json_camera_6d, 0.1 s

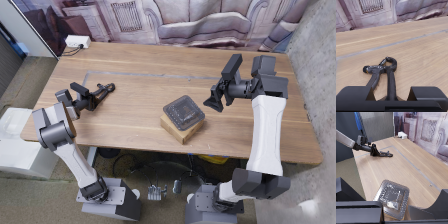R 156 -55 709, -75 -13 65, 53 -71 46, 74. L -378 -61 1053, 46 -49 74, 87 43 -25, 17. Camera 904, 1 -51 -86
{"right": {"position": [0.156, -0.055, 0.709], "rotation": [-0.408, -0.688, -0.600, 0.526, -0.714, 0.461], "gripper": 0.074}, "left": {"position": [-0.378, -0.061, 1.053], "rotation": [0.194, -0.753, -0.628, 0.865, 0.433, -0.253], "gripper": 0.017}}

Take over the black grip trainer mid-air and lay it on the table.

{"right": {"position": [0.158, -0.054, 0.709], "rotation": [-0.421, -0.687, -0.593, 0.526, -0.717, 0.458], "gripper": 0.074}, "left": {"position": [-0.386, -0.047, 1.058], "rotation": [0.188, -0.773, -0.606, 0.875, 0.412, -0.254], "gripper": 0.000}}
